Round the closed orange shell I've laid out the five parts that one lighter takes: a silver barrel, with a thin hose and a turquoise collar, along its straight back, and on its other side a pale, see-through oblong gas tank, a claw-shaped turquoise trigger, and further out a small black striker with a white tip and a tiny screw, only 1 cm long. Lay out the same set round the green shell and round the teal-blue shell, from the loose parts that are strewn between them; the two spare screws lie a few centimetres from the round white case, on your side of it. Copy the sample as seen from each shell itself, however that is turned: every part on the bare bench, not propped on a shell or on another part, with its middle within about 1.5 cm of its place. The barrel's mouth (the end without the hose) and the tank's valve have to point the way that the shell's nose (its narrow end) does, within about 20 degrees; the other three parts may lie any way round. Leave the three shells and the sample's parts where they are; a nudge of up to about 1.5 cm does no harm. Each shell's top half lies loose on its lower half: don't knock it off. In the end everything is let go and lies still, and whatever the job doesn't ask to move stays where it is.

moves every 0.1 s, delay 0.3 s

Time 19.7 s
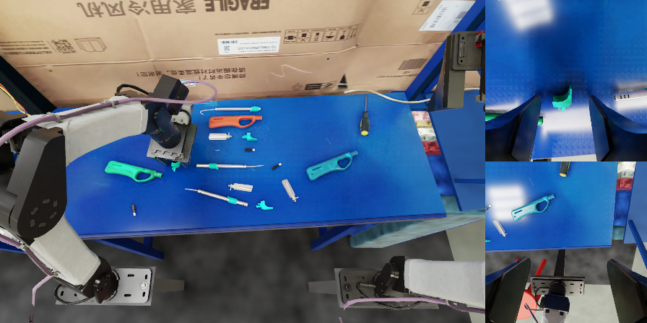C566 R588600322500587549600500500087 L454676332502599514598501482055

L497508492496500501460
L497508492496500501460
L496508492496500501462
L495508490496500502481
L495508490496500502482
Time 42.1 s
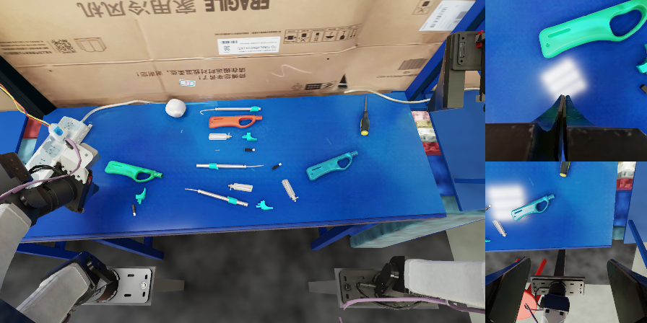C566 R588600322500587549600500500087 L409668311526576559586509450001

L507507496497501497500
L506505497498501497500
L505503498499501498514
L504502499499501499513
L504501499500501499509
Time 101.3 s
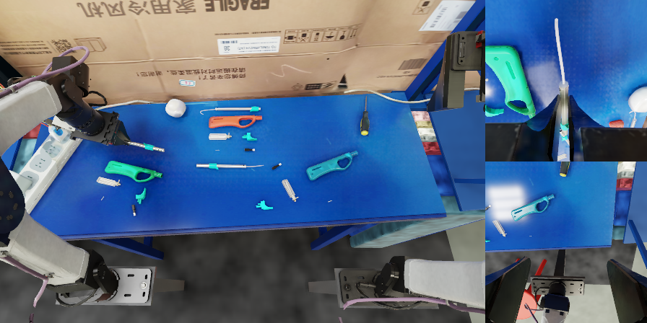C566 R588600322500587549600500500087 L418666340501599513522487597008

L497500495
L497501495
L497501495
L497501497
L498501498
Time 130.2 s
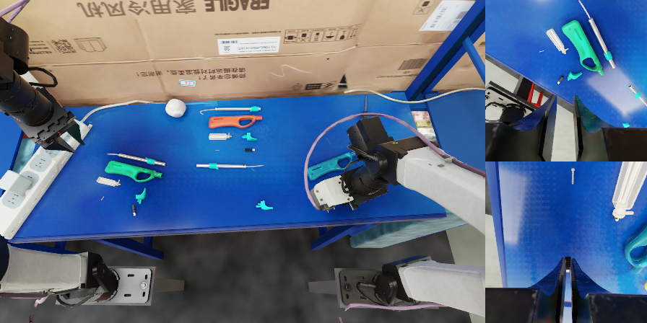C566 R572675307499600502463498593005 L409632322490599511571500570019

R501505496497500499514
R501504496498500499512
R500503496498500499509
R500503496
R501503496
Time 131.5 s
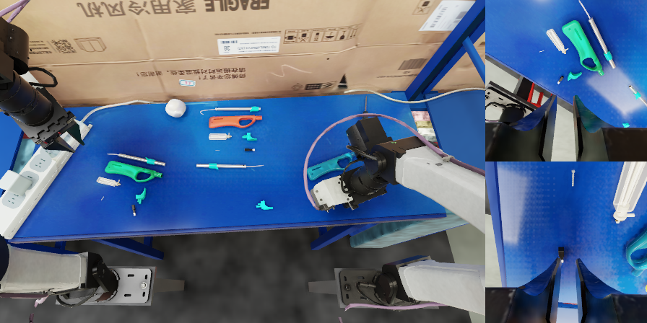C566 R571671309497600509463491593016 L409632322490599511571500570019

R470473502508503510508
R464476500505504512505
R459479498502506513509
R456482496499507514508
R453486493496507514505
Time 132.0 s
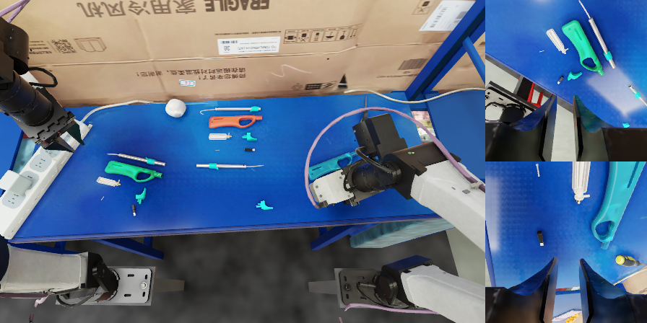C566 R565663312490597522463475590024 L409632322490599511571500570019

R452489491494508514509
R451492491492509513508
R452494491492509513505
R451493492492509513509
R449492494493509514508
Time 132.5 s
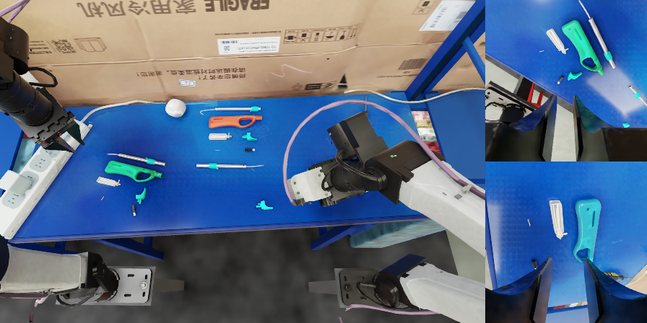C566 R548660309477595520470473592040 L409632322490599511571500570019

R447490497495508514505
R444489499496508515500
R443488499496509516500
R442488500496509516500
R441490500496509515500
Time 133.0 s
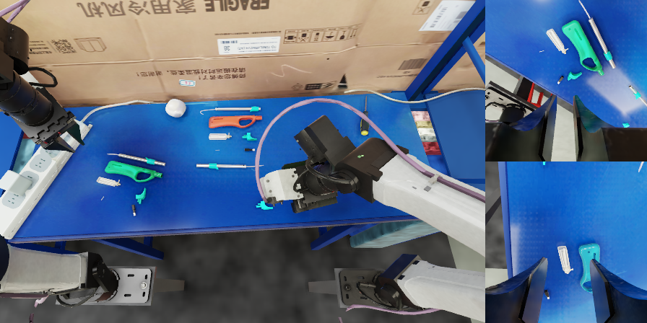C566 R531660305467594512479480596048 L409632322490599511571500570019

R442491500496508515500
R445492500496508514500
R456491502498507512500
R464496502497506509500
R470501502497505506500
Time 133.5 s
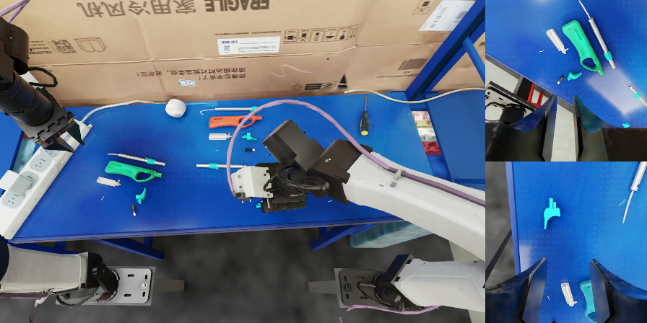C566 R516661303458590509486484598048 L409632322490599511571500570019

R473505501497504505500
R475504501497503504500
R477501502498502505500
R481498501498502504500
R484497500499501503500
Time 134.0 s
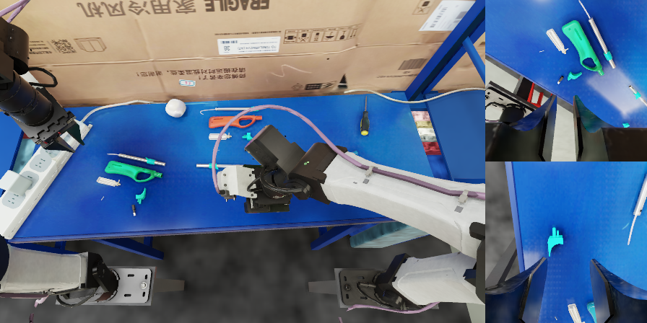C566 R510666302457590506491490599048 L409632322490599511571500570019

R487497499498501502500
R489498499498501501500
R490498499
R490496499
R490495499
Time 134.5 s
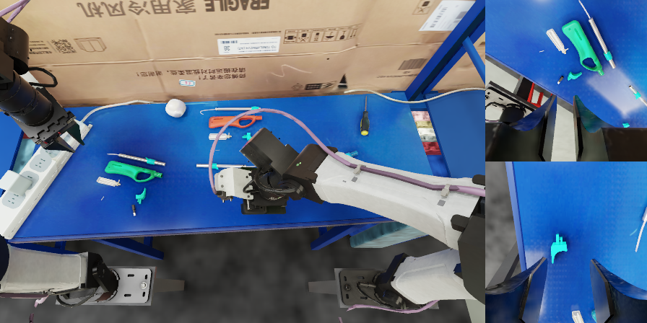C566 R509667301458591504492492599048 L409632322490599511571500570019

R490495499
R490495499
R490495499
R490495499
R491496499
R495498499
R498499499
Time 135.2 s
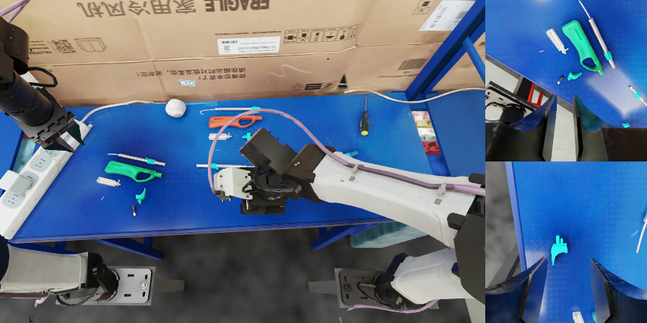C566 R508667301458591504492492599048 L409632322490599511571500570019

hold
hold
R506512494497500496506
R512525489494499492506
R514530487493499491500
R515530486493499491500
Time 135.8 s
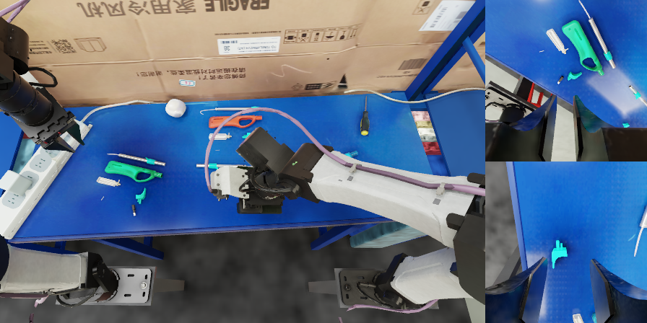C566 R507668301458591503493493600052 L409632322490599511571500570019

R514524488494499492500
R514522488495499493500
R513518489496499494500
R512514490496499495500
R511511492497499496500
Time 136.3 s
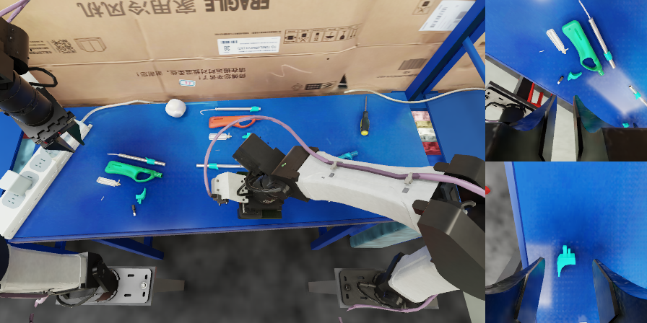C566 R509675299465593498492499600054 L409632322490599511571500570019

R511510492497499496500
R511510492497499496460
R511510492497499496460
R511510492497500496462
R511510491497500496481
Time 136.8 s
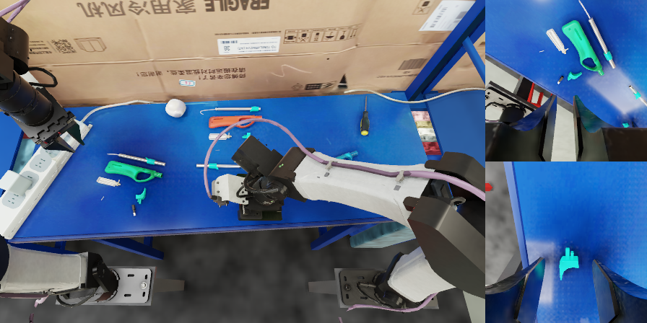C566 R509676299465594497492500600038 L409632322490599511571500570019

R511510491497500496481
R512510491497500496481
R504493497501500501490
R496476503505500506490
R494467504507500509490
R493460505508500511490
R499457508509502512490
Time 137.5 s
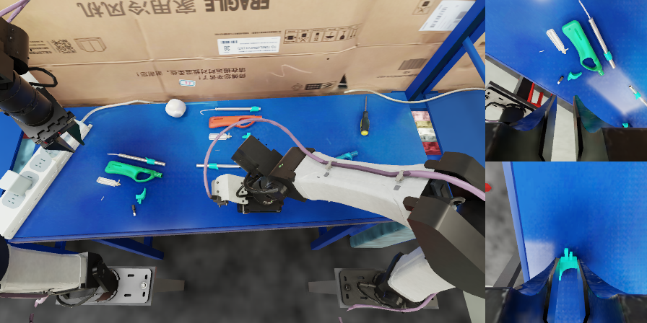C566 R509675299465594498492499600020 L409632322490599511571500570019

R507458509509504511490
R523468513507508509490
R537480515505512506490
R548493516503515503490
R549499515502515501490
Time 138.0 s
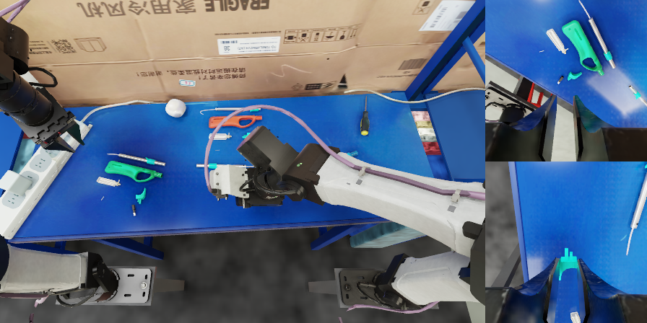C566 R506659302451587509495486599020 L409632322490599511571500570019

R548500514502515500490
R548501515502515500490
R536502508501511500490
R536503507501510499490
R539503508501511499490
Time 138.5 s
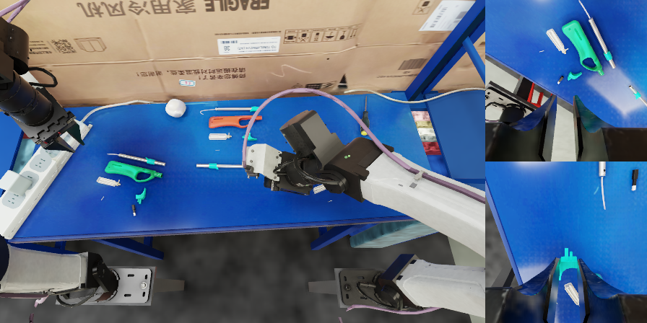C566 R523657310452585522516484597020 L409632322490599511571500570019

R547504510501513498490
R538503506501509498490
R536503505501508498490
R539504505501508498490
R547504507501511498490
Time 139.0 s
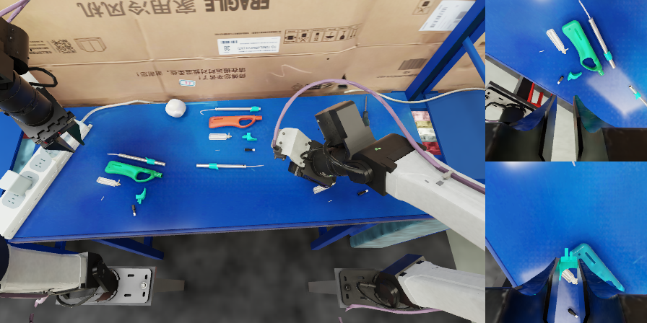C566 R538658316457585531534484593020 L409632322490599511571500570019

R536503504501508498490
R534502503501507498490
R537503504501507498490
R543504506500510498490
R534504503500507498490
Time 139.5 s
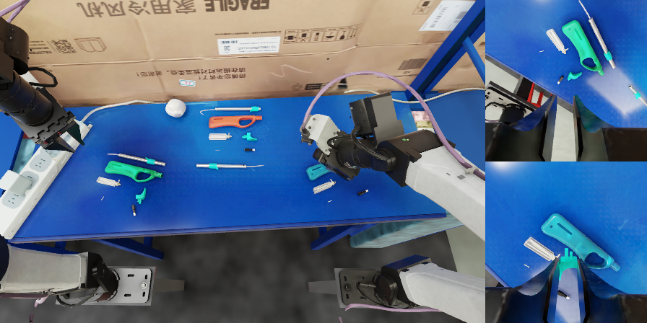C566 R550658321463585536547483587019 L409632322490599511571500570019

R527507500499505498490
R524509499498504498490
R524511499497504498490
R523512499496504498490
R518510499497503498490
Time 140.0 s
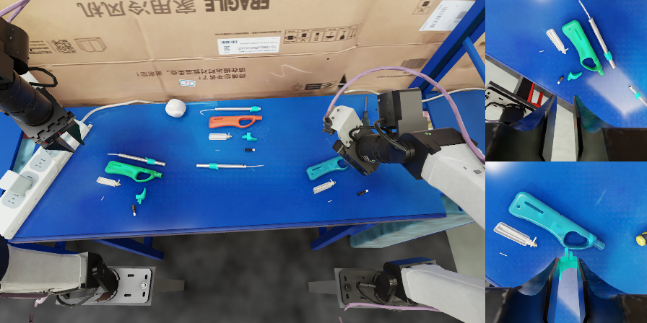C566 R563659324468585542558483579019 L409632322490599511571500570019

R512506499
R508506498498499499490
R506507497497499499490
R506509497496499499490
R505509496496499499490
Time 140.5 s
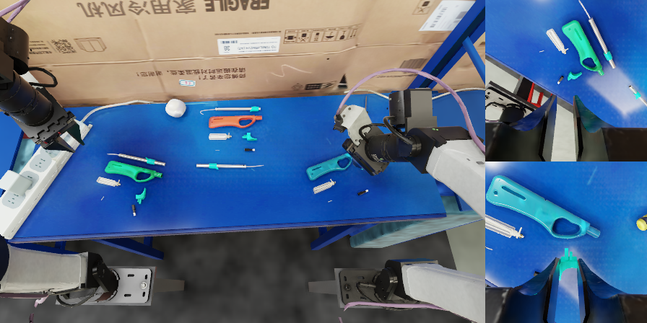C566 R568662324471587540563486577019 L409632322490599511571500570019

R505508497497499499490
R505506497
R505504498
R505502498
R505502498
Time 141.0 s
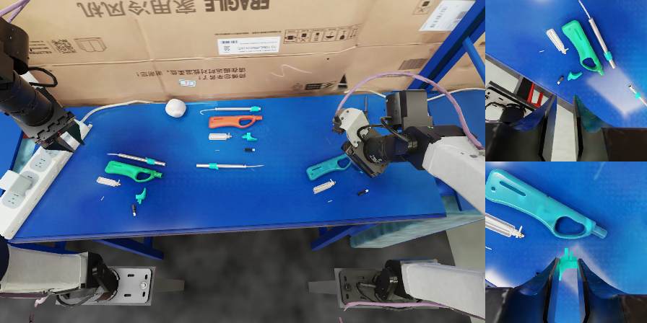C566 R568665323472589535563489577019 L409632322490599511571500570019

R505502498
R505502498
R505502498
R503502498
R502502498
R501502498
R500502497
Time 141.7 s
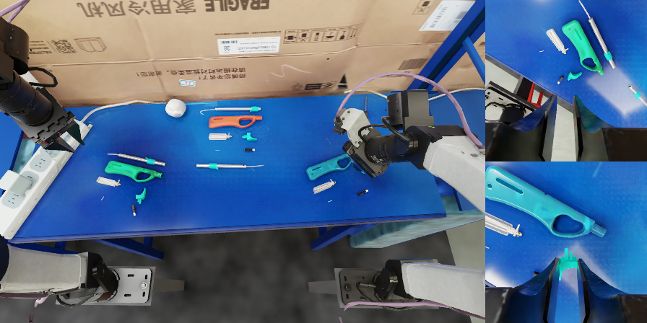C566 R570665324472589536562489577019 L409632322490599511571500570019

R500502497
R500502497
R500502497
R500502497
R500502497
R500502497
R500502497
R501511495495500500490
R501519493492501500490
R502525491489501500490
R502526490488501500490
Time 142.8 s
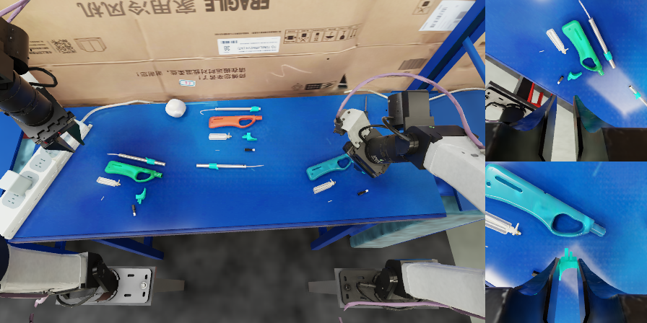C566 R570666323472589535562489578019 L409632322490599511571500570019

R502521491490501500490
R501517492492500500490
R500510495495500500490
R500507497497500500490
R500504498498500500514
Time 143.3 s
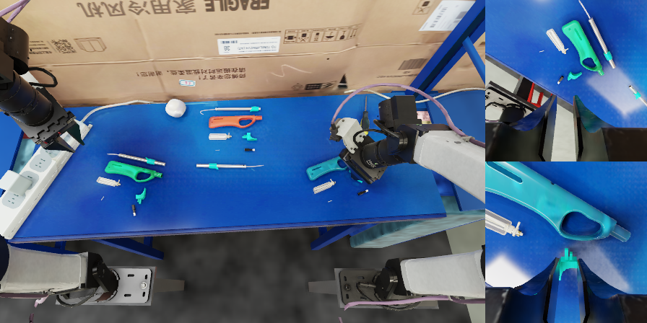C566 R570675320472593522562500578019 L409632322490599511571500570019

R500503498498500500512
R500503499498500500510
R501503499
R501503499
R501503499
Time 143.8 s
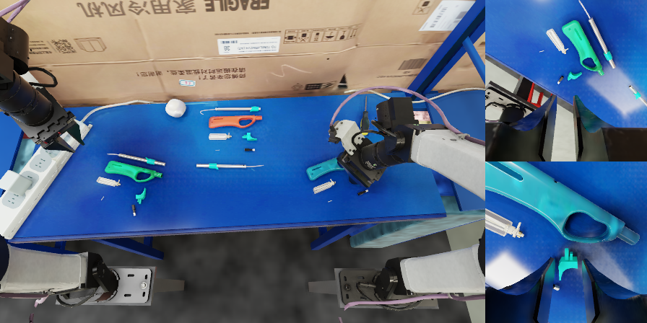C566 R570676319472594521562501578031 L409632322490599511571500570019

R500490505504500500500
R500478511509500500500
R500469515513500500500
R499462517517500500500
R496458517518500500500
R493458515517499500500
R480466512512497500500
R466472510509494499500
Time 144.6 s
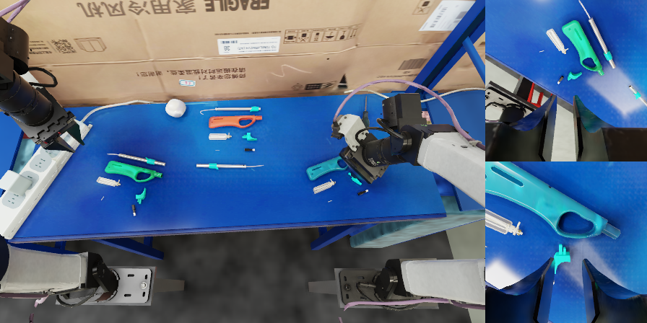C566 R570668322472590532562492578031 L409632322490599511571500570019

R461476509506493499500
R461478510504495498507
R462482511502497497507
R461488509500497497500
R461494507498497496500
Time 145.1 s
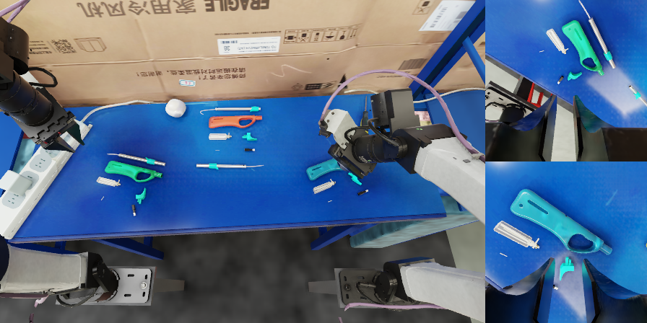C566 R558661324466587536552485584033 L409632322490599511571500570019

R461495506498497495500
R460494507498497495500
R459493506499496495500
R459493506499496495500
R461493505499496494500
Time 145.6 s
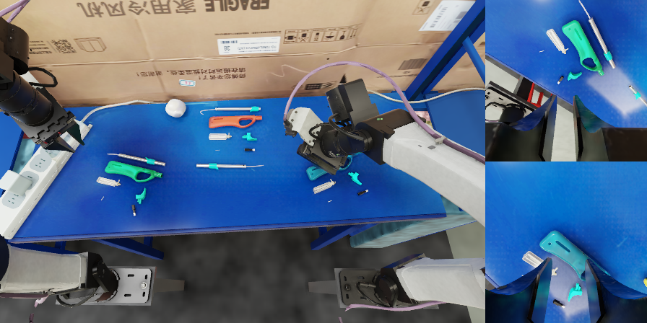C566 R540660325465590527540488591037 L409632322490599511571500570019

R460493505499496494500
R460494504499496494500
R460495504499496494500
R460495503499495493500
R460495503499495492500
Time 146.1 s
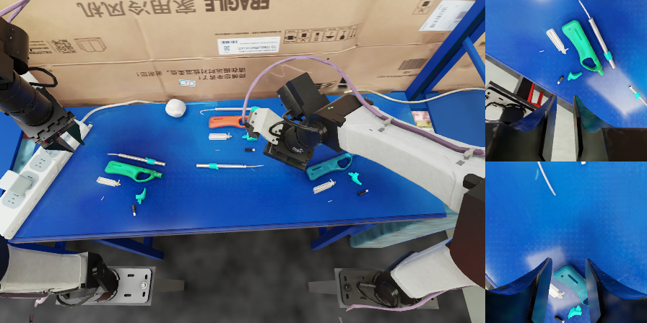C566 R522660326467592519527490596037 L409632322490599511571500570019

R461495502499495492500
R462497500499495492500
R463499499499494491500
R465500499499494491500
R479500499500497492500
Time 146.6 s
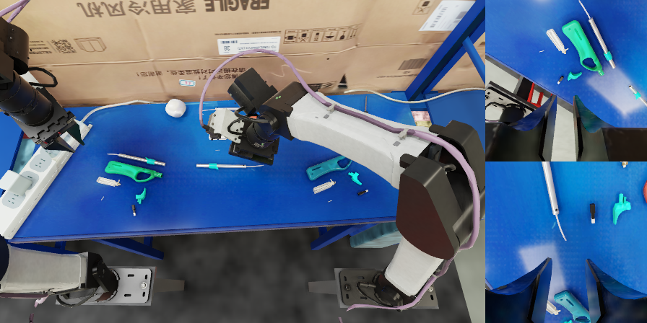C566 R502660328470595512513491599037 L409632322490599511571500570019

R486503498500498492500
R490506498499498491500
R485507500500497492500
R486508498500497492500
R492505497500498493500
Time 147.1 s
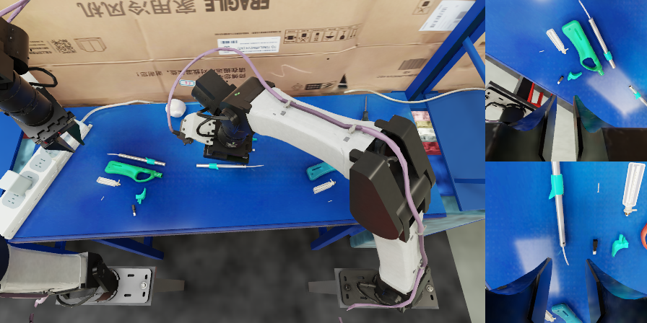C566 R492662328474596508507494600037 L409632322490599511571500570019

R497504499501499494500
R501505500501500494500
R501507500501500494500
R501508500501500494500
R500508500501499494500
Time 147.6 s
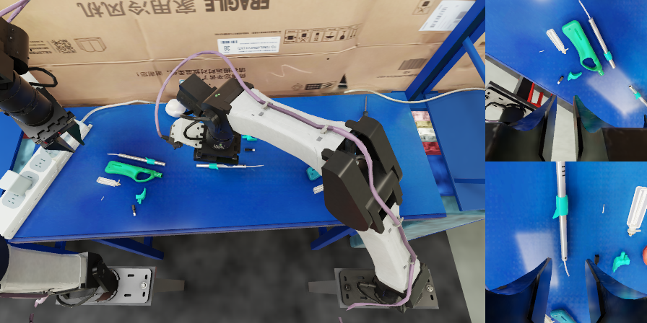C566 R489665327478597504504497600037 L409632322490599511571500570019

R500506500501499495500
R499503501502499496500
R499500501503499496500
R499499501503499497500
R499499501503499497500
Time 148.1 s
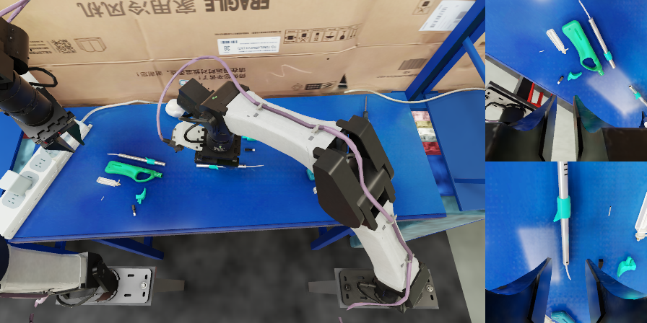C566 R489669327481598502504499600037 L409632322490599511571500570019

R499499501503499497500
R499499501503500497500
R499499501503500497500
R499499500502500497500
hold
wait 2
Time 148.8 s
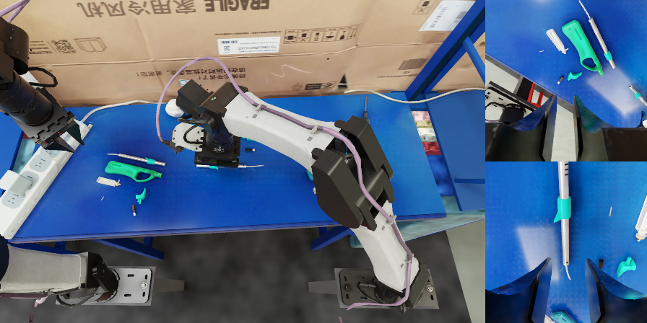C566 R489669327482598503503498600037 L409632322490599511571500570019

hold
hold
hold
hold
hold
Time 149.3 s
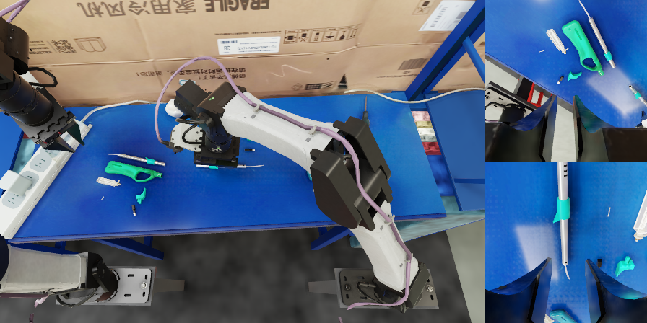C566 R489668327483599504503497600037 L409632322490599511571500570019

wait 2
R503510500498500499500
R506520499496501498500
R507525498495501496500
R507527498495501496500
R506523497495501497500
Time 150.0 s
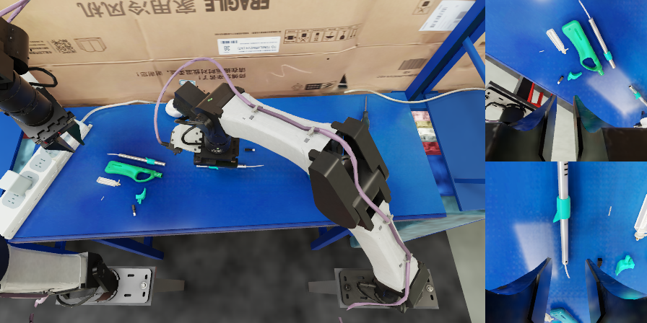C566 R489670327485599503502497600037 L409632322490599511571500570019

R505518498496501498500
R504513499497501499500
R504513499497500499500
R504513499497501499500
R504513499497501499500
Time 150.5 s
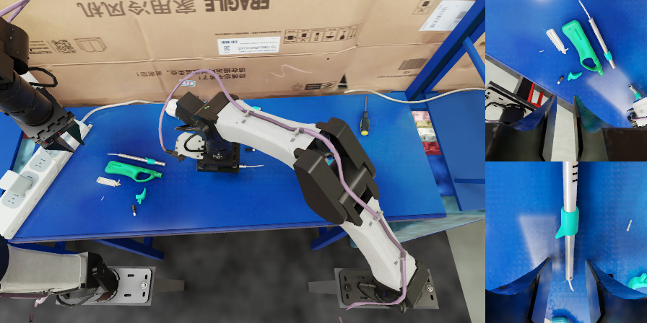C566 R491677326490600499502501600037 L409632322490599511571500570019

R504513499497500499463
R504513498497500499463
R504513498497501499481
R504513497496501499493
R505513498496501499493
R504513498497501499493
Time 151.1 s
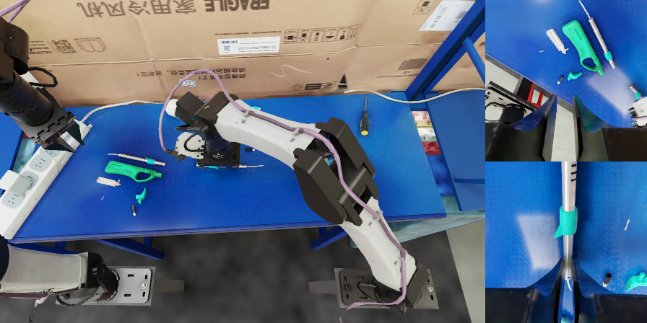C566 R491677326491600500502500600008 L409632322490599511571500570019

R498489501500500505493
R492465504504500510493
R492457505505500512493
R490450506506500513493
R492442507507503515493
R495440507507505515493
R503451506505513513493
R510463505503520511493
R517479505499525508493
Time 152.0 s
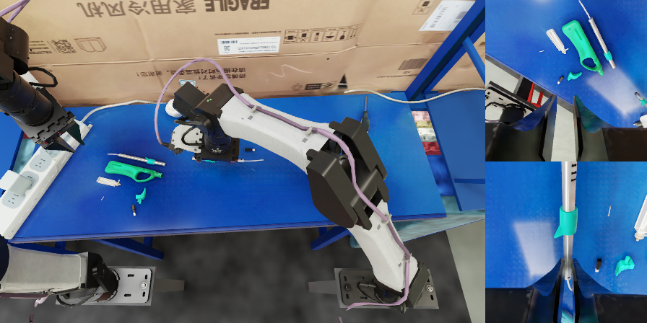C566 R489666328484598506503494600008 L409632322490599511571500570019

R521491506498528506493
R520495507498529506493
R519494507499530506493
R517488510501530508493
R516484512503530508493
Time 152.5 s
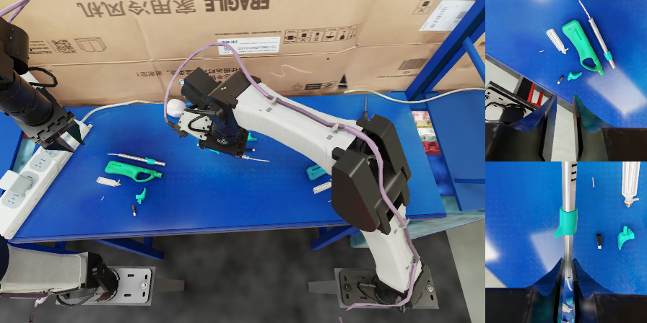C566 R496664327484599507533498595008 L409632322490599511571500570019

R517482513504531508493
R516482513504531508493
R517483512504531508493
R517483512504530508493
R517484512504530508493
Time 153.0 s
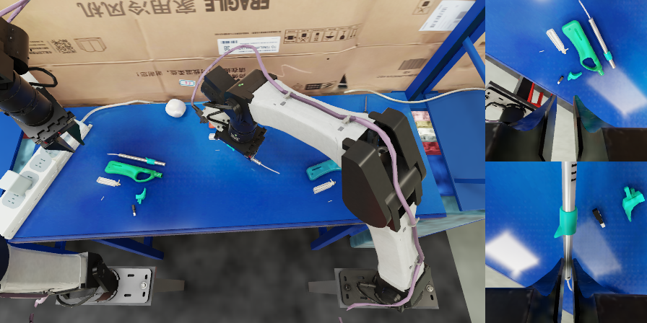C566 R503664328487599509561501579008 L409632322490599511571500570019

R517484513504530508493
R518484512504530508493
R518484512505530508493
R518484512505530507493
R518484512505531507493
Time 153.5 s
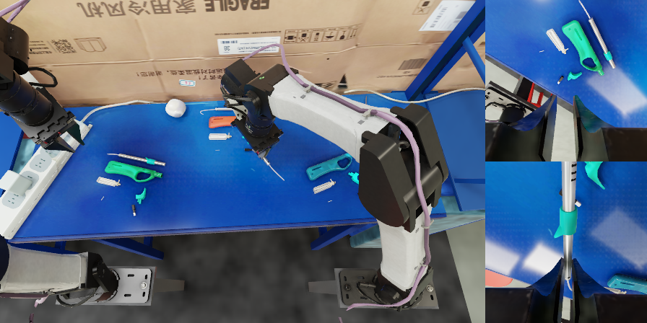C566 R511664330489599511585503553008 L409632322490599511571500570019

R518485512505531507493
R519486511505531507493
R519486512505530507493
R519486512506530507493
R519486512506530507493
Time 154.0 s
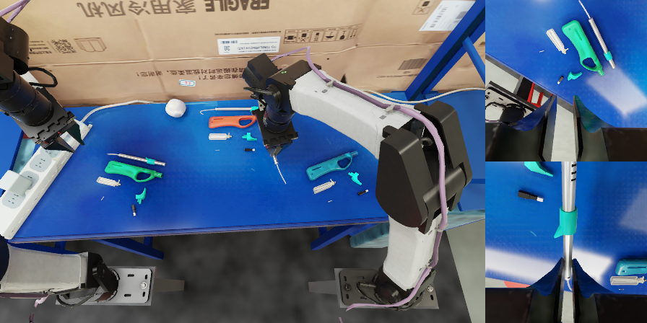C566 R519664331492599513598505520008 L409632322490599511571500570019

R519487511506530507493
R519486512506530507493
R520487512507530507493
R520487512507530506493
R520487512507530506493
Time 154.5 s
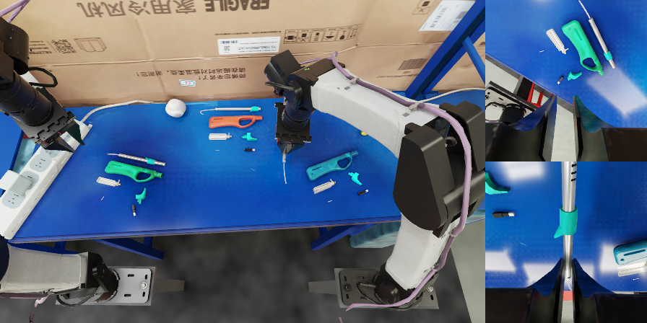C566 R527663333495599515598508481008 L409632322490599511571500570019

R520487512507530506493
R521488512507530506493
R522488511507531506493
R521488511507530506493
R521488511507530505493
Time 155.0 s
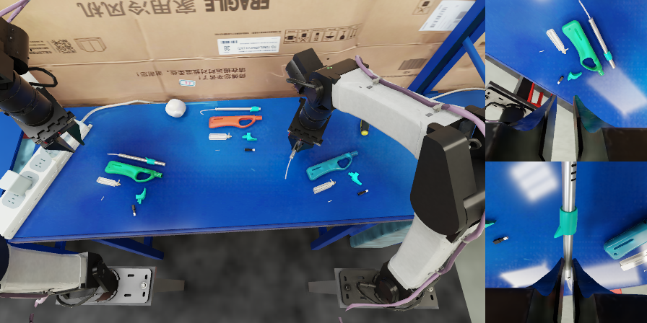C566 R534663334498599516587510451008 L409632322490599511571500570019

R521488511507530505493
R522489511507530505493
R523490510507531505493
R522495509506528504493
R519498507505525503493
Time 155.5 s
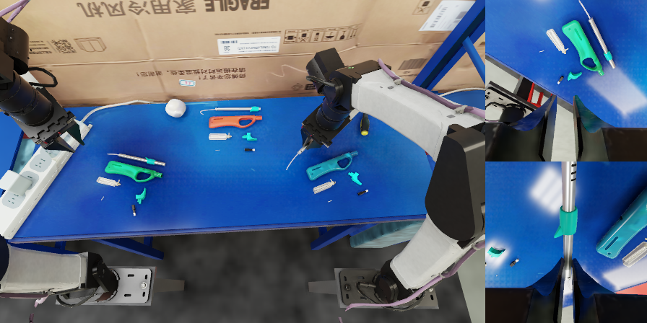C566 R542663336501599516564511424008 L409632322490599511571500570019

R514498506505518502493
R510499505505512501493
R507500505504508501493
R507502503503506500493
R507504502502504500493
